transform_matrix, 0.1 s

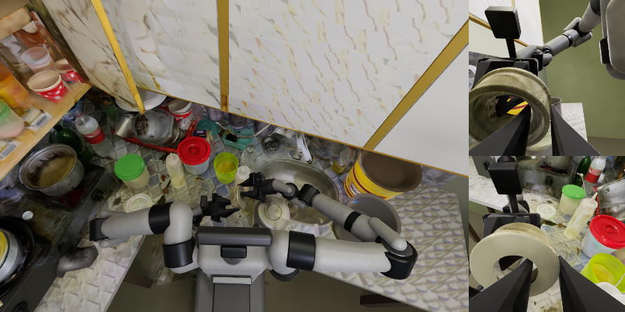R 241 -26 316, 6 91 -41, 99 -1 13, 30. L 181 -13 301, -6 -91 42, -99 0 -13, 22. Camera -149 10 1167, 54 -1 -84, 1 -100 2
right matrix: -0.121 0.991 0.061 0.241 0.413 -0.006 0.911 -0.026 0.903 0.135 -0.409 0.316; gripper: 0.030
left matrix: -0.119 -0.991 -0.058 0.181 0.419 0.002 -0.908 -0.013 0.900 -0.132 0.415 0.301; gripper: 0.022

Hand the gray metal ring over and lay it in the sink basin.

right matrix: -0.121 0.991 0.061 0.242 0.413 -0.006 0.911 -0.026 0.903 0.135 -0.409 0.317; gripper: 0.022
left matrix: -0.122 -0.990 -0.071 0.179 0.421 0.014 -0.907 -0.013 0.899 -0.140 0.415 0.300; gripper: 0.016
